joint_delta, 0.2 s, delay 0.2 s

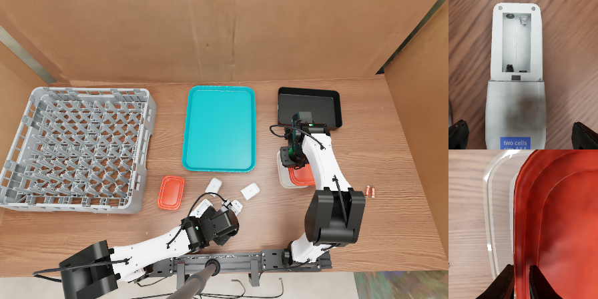R joints -3 104 79 -69 -1 -5, 326 -277 102, -1 0 -100, 2 -100 0, 8. L joints -68 83 41 -27 -9 -21, 133 -18 54, 25 -27 -93, -72 -69 1, 71. Camera 54 -33 945, 37 0 -93, -4 -100 -1

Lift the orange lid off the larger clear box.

R481517524488500493496 L509480508473500499501
